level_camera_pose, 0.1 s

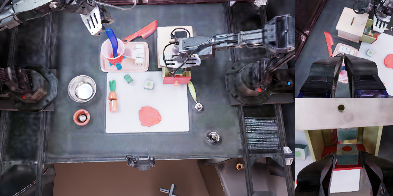R 133 969 353, 4 100 2, 100 -4 1, 35. L -114 723 438, 58 78 23, 36 0 -93, 0. Camera 1070, 1 97 24, 100 -1 0
R533742338504600502600496501035 L472681359558578523536500407000

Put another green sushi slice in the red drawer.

R533749338503600502600497502025
